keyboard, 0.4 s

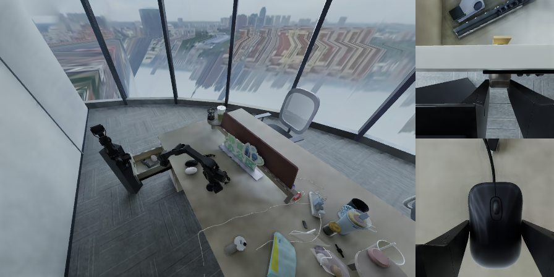R 40 927 548, 14 99 6, 47 -1 -88, 54. L -783 1133 889, 33 92 22, 51 3 -86, 18. Camera 991, 0 66 75, 100 0 0

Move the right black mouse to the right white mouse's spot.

R> d15 f38 w4 i1 j2 x11 L> x5
